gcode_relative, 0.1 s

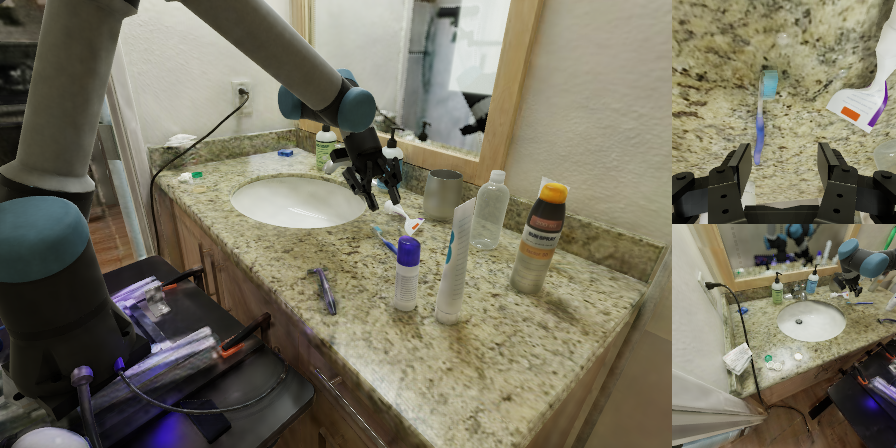R 520 -262 80, -29 -56 -77, 86 -51 5, 48. Camera -158 -519 379, 78 43 -45, 49 -87 1

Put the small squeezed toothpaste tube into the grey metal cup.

G91 G1 X-0.2 Y0.1 Z-0.3 A0.0 B-0.1 C0.0 S48.3
